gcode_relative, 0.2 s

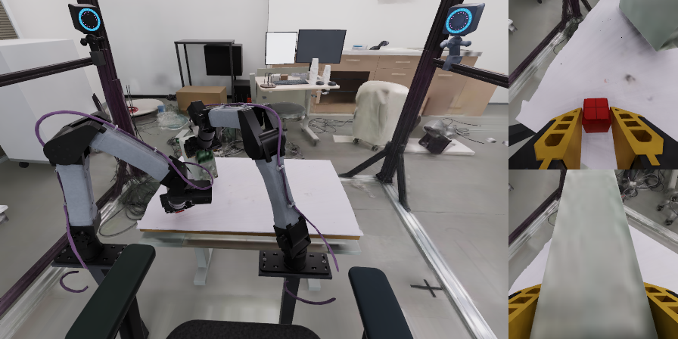R 396 45 153, 49 33 -81, 58 -82 2, 82. L 191 97 51, 61 33 -72, 47 -88 0, 32. Camera -435 -211 612, 84 4 -54, 5 -100 0

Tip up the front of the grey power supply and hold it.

T1 G91 G1 X8.4 Y7.3 Z6.3 A-1.8 B2.2 C0.0 S40.5
T2 G91 G1 X20.3 Y-18.0 Z-1.4 A4.8 B-6.6 C-1.9 S0.0
